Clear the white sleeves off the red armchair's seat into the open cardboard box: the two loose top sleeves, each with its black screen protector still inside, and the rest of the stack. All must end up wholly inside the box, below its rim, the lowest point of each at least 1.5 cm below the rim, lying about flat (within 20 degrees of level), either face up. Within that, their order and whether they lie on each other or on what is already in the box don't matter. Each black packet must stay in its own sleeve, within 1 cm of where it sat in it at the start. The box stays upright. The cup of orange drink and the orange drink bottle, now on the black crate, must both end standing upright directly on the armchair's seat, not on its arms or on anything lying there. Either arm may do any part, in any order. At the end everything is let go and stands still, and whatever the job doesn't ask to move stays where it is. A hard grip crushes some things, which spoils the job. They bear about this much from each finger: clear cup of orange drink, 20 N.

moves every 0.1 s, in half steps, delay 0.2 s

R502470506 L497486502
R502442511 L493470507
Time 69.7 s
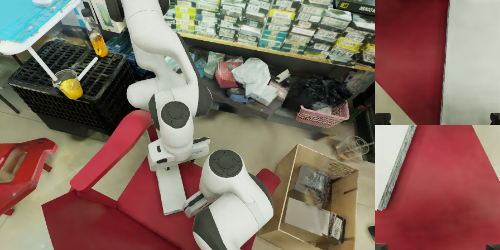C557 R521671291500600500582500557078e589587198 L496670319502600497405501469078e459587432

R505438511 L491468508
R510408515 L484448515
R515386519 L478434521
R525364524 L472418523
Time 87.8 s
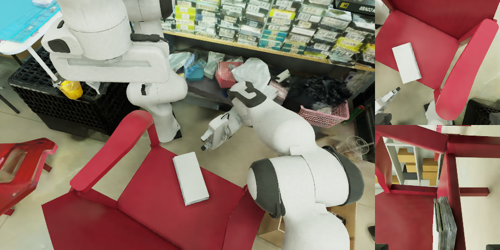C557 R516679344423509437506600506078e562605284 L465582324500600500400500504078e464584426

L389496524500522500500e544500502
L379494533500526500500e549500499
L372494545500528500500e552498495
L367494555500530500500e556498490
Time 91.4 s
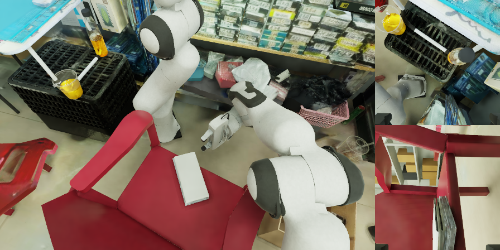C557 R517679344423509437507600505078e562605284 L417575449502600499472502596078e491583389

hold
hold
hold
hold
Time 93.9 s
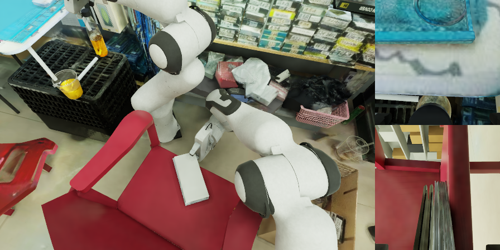C557 R505684330442500419500600500078e556609287 L397613461473596507524499597078e499587379

R499496506500500500470 L496512483501504509500
R499496506500500500484 L499512487501504509500
R499496503500500500506 L501512487500506507500
L502512489499504506500
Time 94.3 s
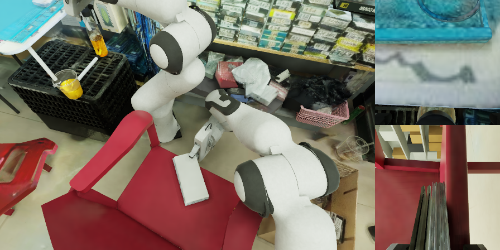C557 R505684330442500419500600500044e556610288 L396614461472596508525500597078e500588379

L503508491
L502504496
hold
R502498499500500500460 L500500504502500499460
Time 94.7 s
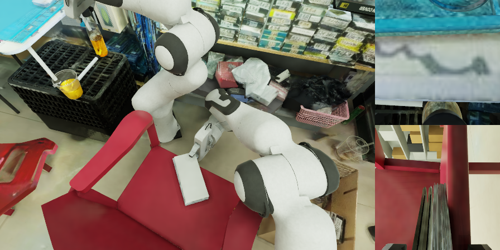C557 R505683330442501419500600501048e556610288 L396616459470595507526501596078e502589379

R502500499500500500460 L499500506502500499460
R502500499500500500467 L499500506502500499460
R502506499499500498475 L498500504502500499460
R502506499499500498475 L498500504502500499460
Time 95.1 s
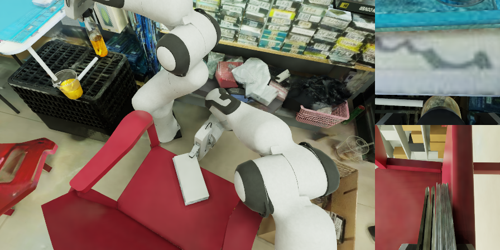C557 R505683331442500418499600500025e556610288 L397616459469595508527501596054e503589379

R500504500501500497476 L498500504502500499460
R503486505 L509490499
R505466508 L518482495
R510442522 L527464490
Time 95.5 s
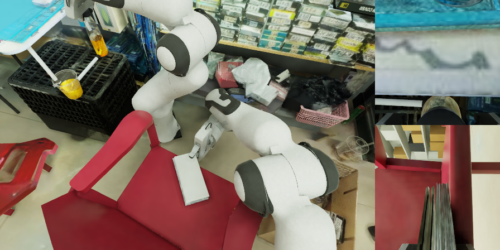C557 R505683330442500418499600500025e556610288 L397616459470595508527500596054e503589379

R513420535 L534448486
R515402545 L535420477
R515392552 L534398476
R512396552 L529390474
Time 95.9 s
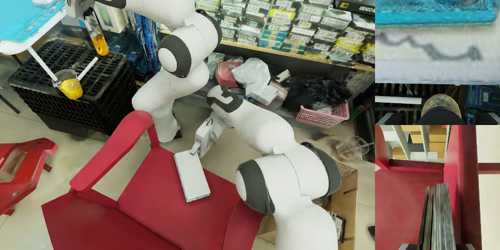C557 R507677334443501418501600501025e557610288 L399612458470595509526499596054e504590378

R508404550 L524392475
R503430534 L514422481
R499454520 L507450486
R494472509496500505490 L501472490
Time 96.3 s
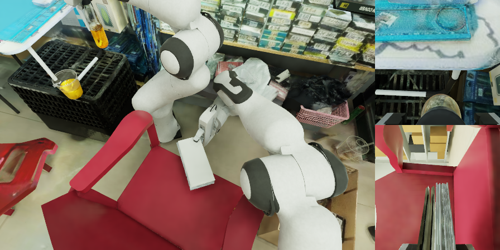C557 R509666341442503418502600502025e559609288 L403599456468594510527499596054e506591377

R493480504496500505490 L497482492495498496490
R493484504 L497484492495498496490
R498490504 L497482492
R500496504 L496482493
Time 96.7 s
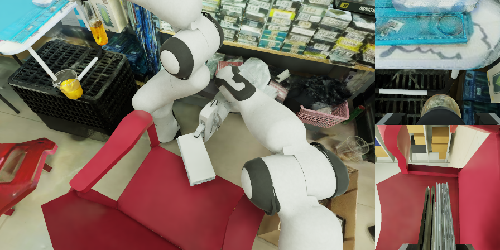C557 R509663342442501418501600501025e560609288 L404598455469595509527499596054e505591377

L497486495
L497494495
L498498497
hold
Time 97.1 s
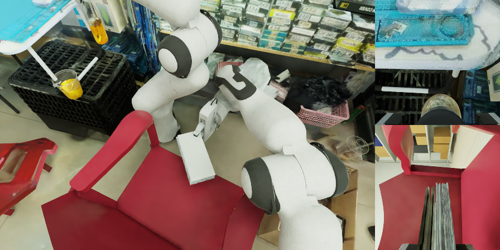C557 R509662343442501418500600501025e560609288 L404595455470595509526499597054e504590378

hold
hold
hold
hold
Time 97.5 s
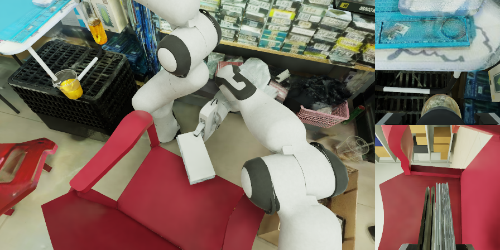C557 R509662343442500418500600500025e560610288 L403595454470595508526500597054e504590378

hold
R511500502501508497490 L505482478500496500490
R523500509501516497490 L508462457500490500490
R526502512502518496490 L510456449501488502490
R532504513504522495490 L508446435503482501490
R533504510506526494490 L508444428503478501490
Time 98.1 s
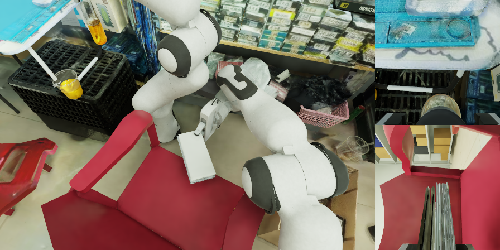C557 R511662344440500420500600500025e561609288 L404592450470595506524501597054e504590378

R533504507506528494490 L507440422503474501490
R524500501506524494490 L506454439503478501490
R533500503507530493490 L503456438503474501490
R542502506509536492490 L501460435503468501490
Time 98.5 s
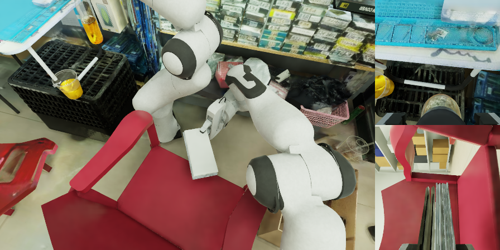C557 R516663347433502425501600501025e564608287 L405584439469595503515501599054e506591378

R551502510509542492490 L497460426503462501490
R561502510509544492490 L496458419503460501490
R566500507511544491490 L492462414503456501490
R565500505511540491490 L491466413503454501490
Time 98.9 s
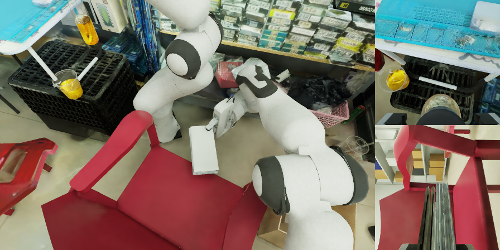C557 R523663351423506436505600503025e566605285 L404579429469595499501501600054e508591380

R566500503512538490490 L487472413503450501490
R563500502512536490490 L485476414503448501490
R564500499512532490490 L483478414503448501490
R565500498512528490490 L479478416502448499490
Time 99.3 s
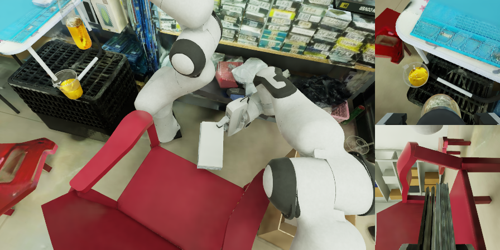C557 R533664354414511450510599505025e570601281 L403574414469595492479501598054e509591382

R565500498511526488490 L479478416502448499490
R567502497513524487490 L477478417502446499490
R568502494513522487490 L479478416503446501490
R569502493515518486490 L481478415503446501490
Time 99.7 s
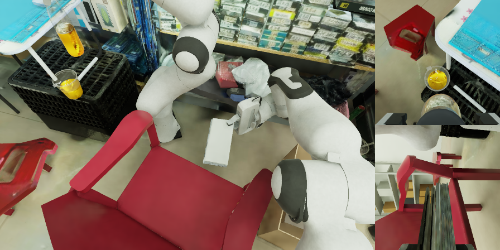C557 R543663357410516461515599506025e573598277 L401572400472595485456501590054e508590386

R572504490514516484490 L488478415503446501490
R572504487512512482490 L494480413503446501490
R572506487514512481490 L504480414503448501490
R572504487514510481490 L509482414501448502490
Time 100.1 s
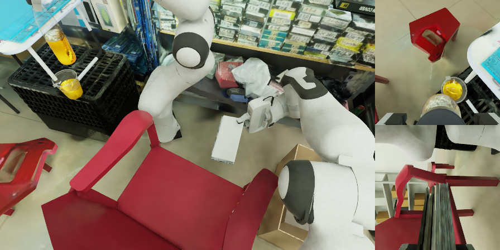C557 R553663358408522469521598507025e575597275 L400569386477595479435501576054e506588389

R572504487514508481490 L517482415501448502490
R574502486514506481490 L522484417501450502490
R575502487514504481490 L530486421501452502490
R577500491514502481490 L534488423501452502490
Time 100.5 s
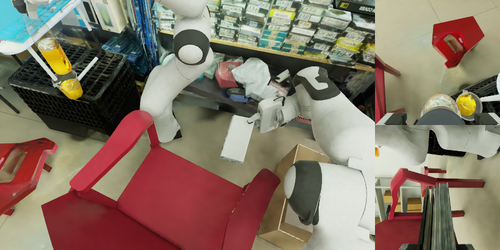C557 R563663358408528473527596508025e578596274 L403567372482595474419501558054e505588392

R578500488514500481490 L539490425501454502490
R578500485514498481490 L542490425501454502490
R577498479514496481490 L546492428501456502490
R577498476514494484490 L547492429501458502490
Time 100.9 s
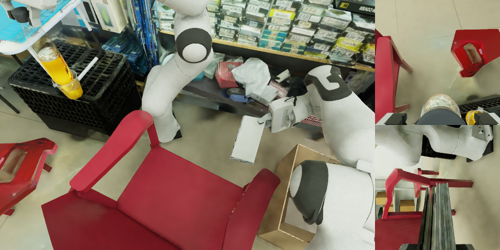C557 R573662358409535476533594511025e580595273 L410566360489595471408501539054e505587394

R574496471512492485490 L552494433501458502490
R574494467511490488490 L556496435501460502490
R571492459510486489490 L559496436501460502490
R570490453510484489490 L560496438501462502490
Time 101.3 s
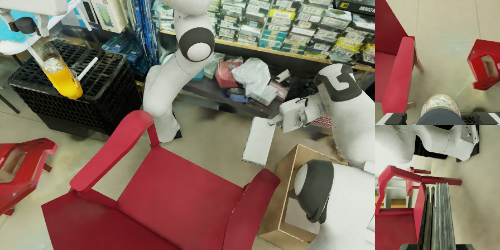C557 R583662356412541476539591514025e582595272 L419565348495595469402501520054e506588396

R569492448509482492490 L561498437499462503490
R568492447509480492490 L563498438499464503490
R562490441508478495490 L563498438499464503490
R556490435507474496490 L561498439500464504490
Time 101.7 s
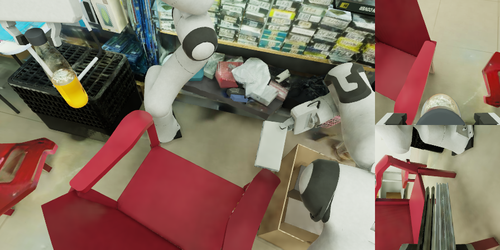C557 R592661350415545472541589518025e584595272 L429565338501595469400502502054e506588397

R551490431505472497490 L561498439500462504490
R548490431506472498490 L560498438499462503490
R546488428506472498490 L560498438499462503490
R543488427506472501490 L557496437501464502490
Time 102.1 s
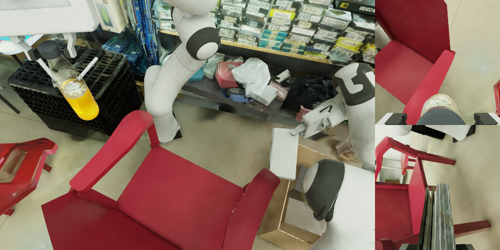C557 R599660342419546463540589523025e586595271 L440565328505595469401501485054e507588398

R541486424506470501490 L556498435501462502490
R537484421506470501490 L555498434500462500490
R536482420506470501490 L553502435500462500490e481492489
R535482418505470504490 L552504433500462500490e481492486
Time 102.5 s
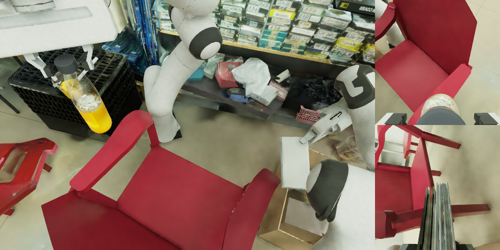C557 R604660334424545453536589528025e587595270 L451565318510595471405500469054e506588398

R534482416505470504490 L549516435498462501490
R533484415505470504490 L548526438498462501490
R529486412505470504490 L543538441498464501490
R528486411504470507490 L540546441497464502490
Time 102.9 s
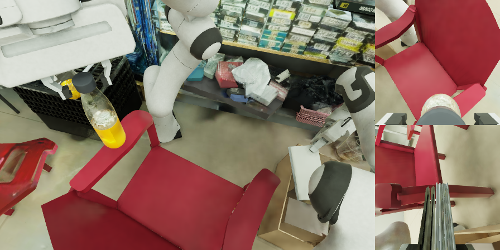C557 R609658325431544443531590532025e587594269 L461567309516595474412501452054e505587397

R524486408504468507490 L531562444496468500490
R524488408504468507490 L524578452496470500490
R523494409504470507490 L513592461496474500490
R519500412504470507490 L508600469494478502490
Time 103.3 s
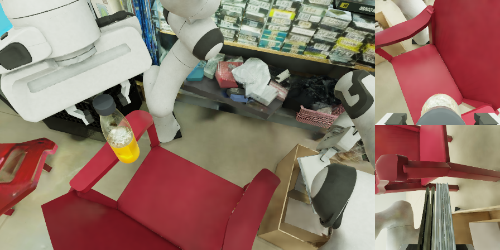C557 R614656315438543434525590535025e586592266 L468574302520595478421502439054e506588397

R515516416504474507490 L504606476495482503490
R513530420504476507490 L502608484493484504490
R507548436506482506490 L498610489493488504490
R504560450507486503490 L497612492493488504490
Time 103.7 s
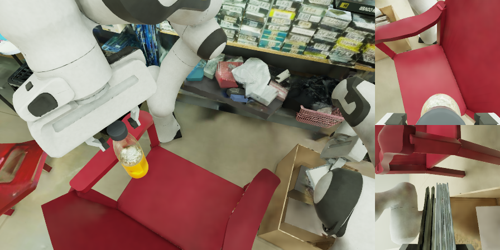C557 R617657306445540427519591536025e586591263 L471586297524595481428504430054e509589398

R500566460508490502490 L494614494493490504490
R499566465508490502490 L492614495493490507490
R500568467508492502490 L492614498493490507490
R501568468506492501490 L492614498493492507490
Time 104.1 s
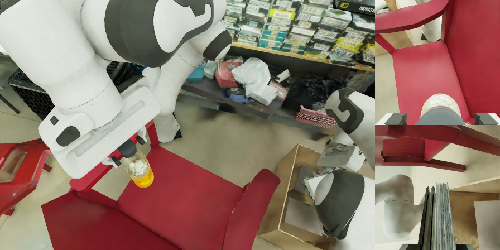C557 R617665303446540426517591537025e585590263 L472601295526595482433504426054e513592401

R502570470506492501490 L491614501494492506490
R503572472506492501490 L489612502494494506490
R503568475505492504490 L488610503493496507490
R504560476505492504490 L486604504493498507490
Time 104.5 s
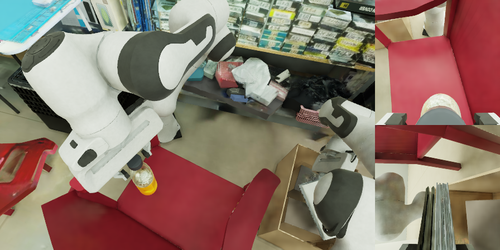C557 R616674301447541426518591537025e586591264 L473615295527595484436505423054e517594403

R506546480505492504490 L485584507493500507490
R505538482507494503490 L485572507493500507490
R506532484507494503490 L485562507493500507490
R506530484508494502490 L485556507493500507490
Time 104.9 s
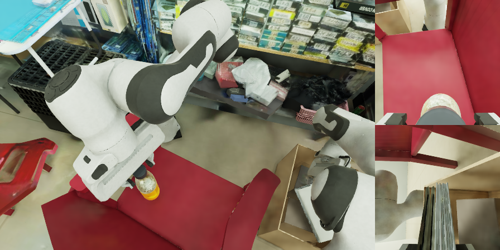C557 R616681300447540425517591537025e586592266 L473627294527595484437505422054e519596404

R504528483507494503490 L485550507493500507490
R504524483507494503490 L484542505494500506490
R504524483507494503490 L484536505494500506490
R505524485507496503490 L484534505494500506490
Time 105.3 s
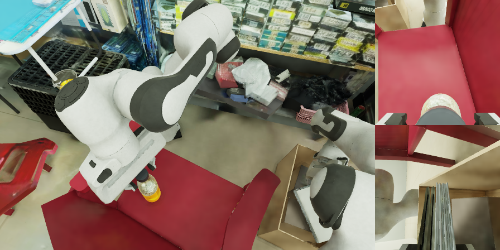C557 R616683300448540425517591537025e586593267 L473633295527595483437504422054e521597404

R505524485507496503490 L484534505493500507490
R505526485507496503490 L484534505493500507490
R503526486507496503490 L484534505494500509490
R502520484508496505490 L484528505495500508490
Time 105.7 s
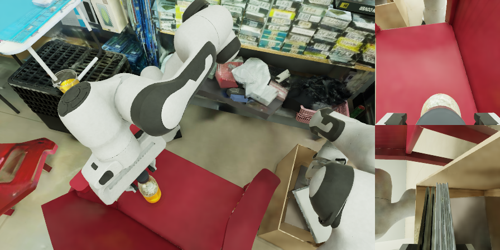C557 R616685300448540425518591537025e586593268 L473636294528595483437504422054e521597405

R502516484508496505490 L484522505495500508490
R503512486508496505490 L486518504494500506490
R503512486508496505490 L484516505493500507490
R501510487507496503490 L484514505493500507490
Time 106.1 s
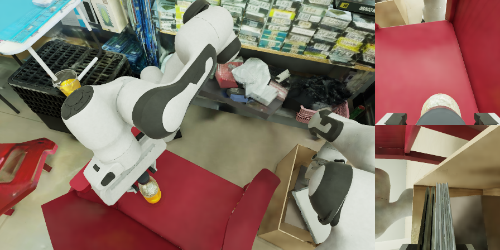C557 R616687300448540425517591537025e587594269 L473637295527595483437504422054e522598405

R501508487507496503490 L487514506494500506490
R500504488 L493508504
R500500493 L498504504
R502498496
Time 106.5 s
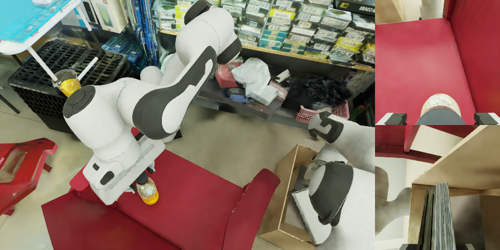C557 R616688298447540425515591538025e587594268 L471639295525595481437501422054e523599405

hold
hold
hold
hold
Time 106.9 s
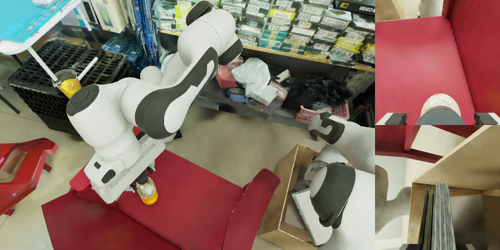C557 R616688298448542425515590540024e587593267 L472639295524595480437500422054e524600406

R503502501
R501502502
R501502502
hold
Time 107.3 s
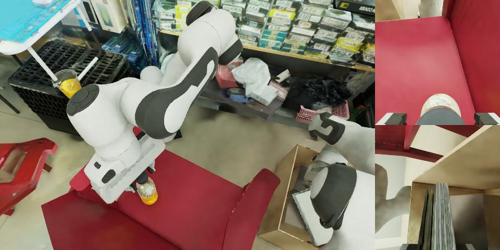C557 R616688298449542425515590540024e586593267 L471639295524595480437499422054e524600406

hold
R501516502503500498540 L499498498502500499525
R500528500509500496540 L501498497502500499525
R500540500513500494540 L502498499502500499525
R495538492511502495530 L502498499502498499507
R491536489511502495511 L502470499
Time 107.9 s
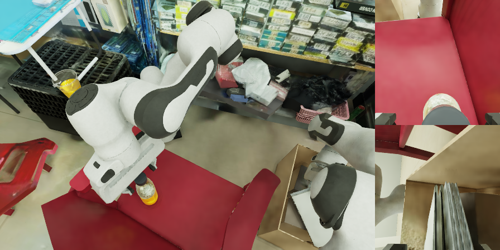C557 R617691299450547427517588545067e586593267 L471639295524595480437500423078e524600406

R488534489512504497507 L500442500
R487524491514504496500 L498416504
R487514494514504496500 L492402510506502501500
R485504495511506498500 L492424510508504502500
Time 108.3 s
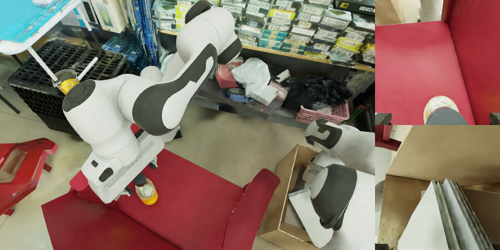C557 R618699298453554430519583552078e586592266 L472633295525594478438498422078e522599406

R487496499512506497500 L480428517510506505500
R487494501515506497500 L470430524514508507500
R487492501513506499500 L469440525514510507500
R487492501513506499500 L458440534516512511500
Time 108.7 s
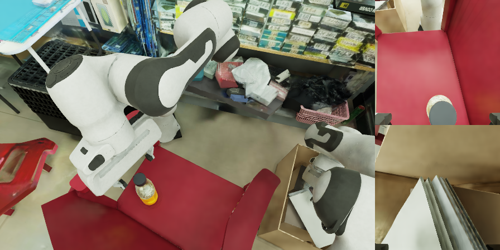C557 R619700299455560434521579558078e586591264 L470621296524595478438498422078e520597406

R487492501513506499500 L449442542519514511500
R487494501513506499500 L445444547520516513500
R487496501513508499500 L440444551521518515500
R488496503515508497500 L438446554521518515500
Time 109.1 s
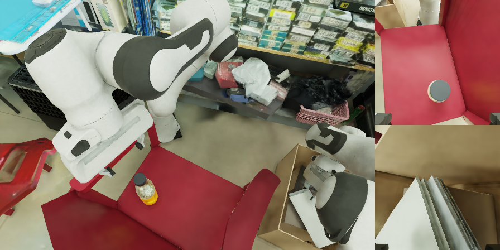C557 R619700300457567439523573564078e585589260 L463613301519597482435498424078e518595404

R487496501512508500500 L452460543519514511500
R487494501513508499500 L453462545519514511500
R488496503518508498500 L451462546520514513500
R487492506519508497500 L443462556527512516500
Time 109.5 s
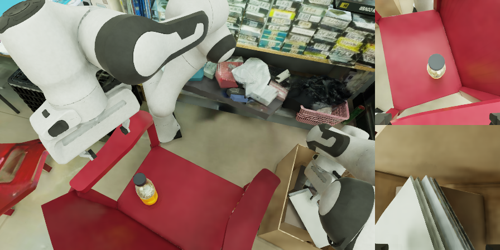C557 R620700302460572444525568569078e584587257 L455606308512598487431499428078e517594402

R487488506522508498500 L439462561531510518500
R484458501516508499500 L437468562534508519500
R483428496511508502500 L437472562535504518500
R484432494505508504500 L455478548528502513500
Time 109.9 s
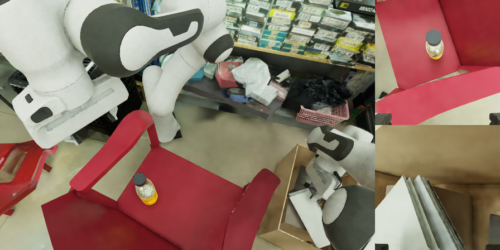C557 R621700304463579451527559576078e583585252 L446602315503600498427501432078e514592400

R484418489501506502500 L457484547529498512500
R485410484497506499500 L456488550534496512500
R486418483493506497500 L461490547532496513500
R486408485494502490500 L464492544534496512500
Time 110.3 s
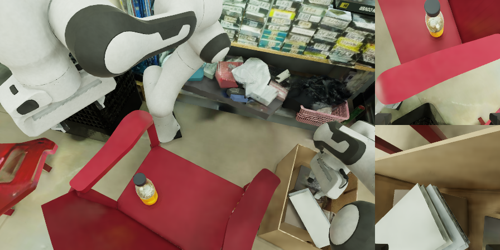C557 R621690305464582456527554580078e582583245 L438600322497599510427505432078e511591398

R488400489493500485500 L466494543534496512500
R486392493494498480500 L465494546535496513500
R483412492493500485500 L475492535528498510500
R485412491495500484500 L479492530524498508500
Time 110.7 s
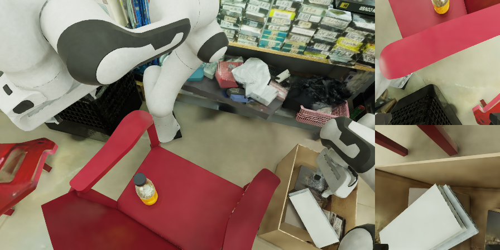C557 R621678304471585457528551581078e579581236 L432600328491597523428510431078e510590397

R487416487492500484500 L484492527522498508500
R490418488492500484500 L486492526520498506500
R488424489493500485500 L487492525519498507500
R486440490492502488500 L492492522516500506500
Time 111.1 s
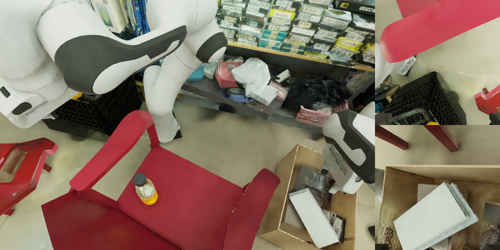C557 R621667304481588457529547584078e577580229 L428600332488594531429513431078e509589396

R488450489492504491500 L496494517512500504500
R487458487491506494500 L501494513511502502500
R488462489491506494500 L502496511511502502500
R488466489490506495500 L502496511509502503500
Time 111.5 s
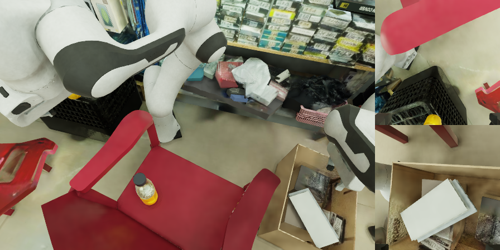C557 R621660304488590459529543585078e576580224 L427600333486593533430514430078e508589395

R488466489490506495500 L504494509509502503500
R488468489491506497500 L503494508507502503500
R488468489491506497500 L504494507
R488472489491506497500 L503494505
